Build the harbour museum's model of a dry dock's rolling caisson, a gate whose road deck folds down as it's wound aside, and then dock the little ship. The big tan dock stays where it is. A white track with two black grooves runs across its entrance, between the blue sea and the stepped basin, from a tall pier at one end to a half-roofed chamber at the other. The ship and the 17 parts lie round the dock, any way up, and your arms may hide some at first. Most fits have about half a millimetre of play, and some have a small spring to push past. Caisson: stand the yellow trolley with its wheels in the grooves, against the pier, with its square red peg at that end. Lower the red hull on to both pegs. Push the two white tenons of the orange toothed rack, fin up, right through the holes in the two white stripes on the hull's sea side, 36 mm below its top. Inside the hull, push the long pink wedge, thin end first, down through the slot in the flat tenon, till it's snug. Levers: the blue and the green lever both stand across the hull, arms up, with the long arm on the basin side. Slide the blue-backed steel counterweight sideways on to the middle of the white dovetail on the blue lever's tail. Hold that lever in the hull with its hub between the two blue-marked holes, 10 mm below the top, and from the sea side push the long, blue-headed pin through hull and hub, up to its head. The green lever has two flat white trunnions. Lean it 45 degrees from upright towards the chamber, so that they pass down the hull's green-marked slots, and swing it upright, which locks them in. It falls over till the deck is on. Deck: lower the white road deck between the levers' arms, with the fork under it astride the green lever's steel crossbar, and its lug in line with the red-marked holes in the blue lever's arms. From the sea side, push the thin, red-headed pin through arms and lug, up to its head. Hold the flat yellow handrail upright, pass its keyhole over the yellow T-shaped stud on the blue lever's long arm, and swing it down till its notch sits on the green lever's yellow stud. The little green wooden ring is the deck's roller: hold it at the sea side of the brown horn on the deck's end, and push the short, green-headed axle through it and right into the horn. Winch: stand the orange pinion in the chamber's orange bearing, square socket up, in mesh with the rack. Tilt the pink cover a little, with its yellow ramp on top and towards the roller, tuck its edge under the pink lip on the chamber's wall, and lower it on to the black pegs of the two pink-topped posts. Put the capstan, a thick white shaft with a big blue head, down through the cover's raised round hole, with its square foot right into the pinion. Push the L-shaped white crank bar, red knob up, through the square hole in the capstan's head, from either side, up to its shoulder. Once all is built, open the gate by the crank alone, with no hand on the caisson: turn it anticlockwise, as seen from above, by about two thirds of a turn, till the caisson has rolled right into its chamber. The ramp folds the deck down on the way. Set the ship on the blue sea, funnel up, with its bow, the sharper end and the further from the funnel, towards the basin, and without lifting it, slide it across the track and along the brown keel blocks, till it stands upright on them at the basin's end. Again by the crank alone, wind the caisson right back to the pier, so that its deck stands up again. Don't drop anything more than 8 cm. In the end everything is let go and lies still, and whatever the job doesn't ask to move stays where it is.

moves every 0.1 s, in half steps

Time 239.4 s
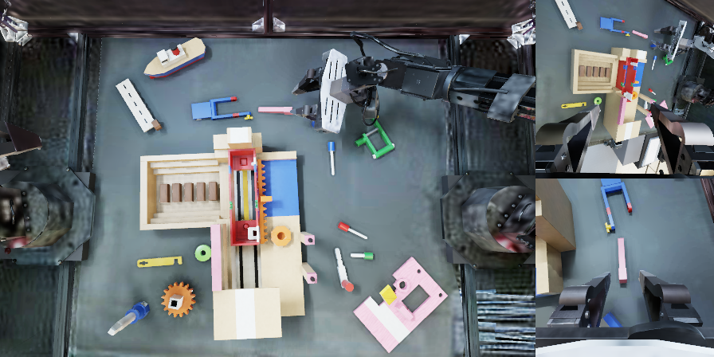C584 R516659309443582508514500599035 L439579264549586512584449517062

R508538491496500495500
R507538489496500495500
R508534491
R505534490496498495500
